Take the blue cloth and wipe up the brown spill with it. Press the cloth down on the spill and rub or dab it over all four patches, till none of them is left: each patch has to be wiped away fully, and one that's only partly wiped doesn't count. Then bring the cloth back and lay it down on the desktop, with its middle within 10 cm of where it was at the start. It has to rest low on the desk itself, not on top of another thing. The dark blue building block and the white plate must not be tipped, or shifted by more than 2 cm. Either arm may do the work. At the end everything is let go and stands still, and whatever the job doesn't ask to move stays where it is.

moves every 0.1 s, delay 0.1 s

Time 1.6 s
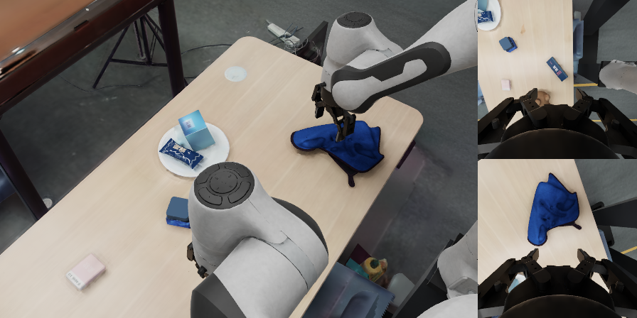C553 R558734455500600499545499411085e626605385 L495693328499600503578502437085e587611251

R486523521501507500500
R487523521500506500500
R488521520500506500500
R489519518500506500500
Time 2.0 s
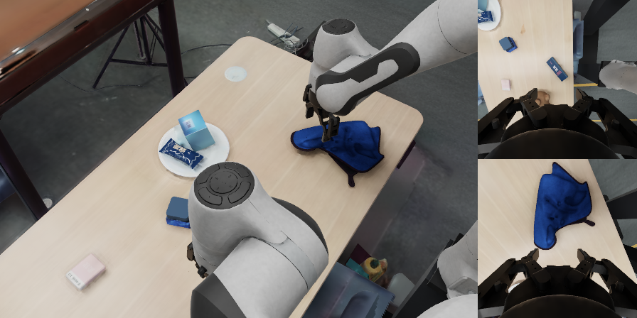C553 R553743463500600500536500407085e617610394 L495693328499600503578502437085e587611251

R491515513500505500500
R493512510500504500500
R494509508
R495508507500502500500
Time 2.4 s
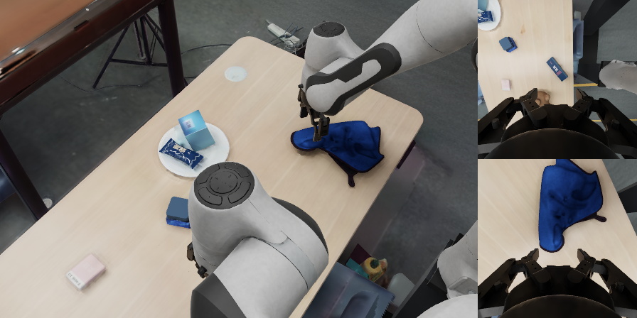C553 R550749468500600500531500405085e612613400 L495693328499600503578502437085e587611251

R496507506
R496506505500502500500
R496505505
R496506505500502500500
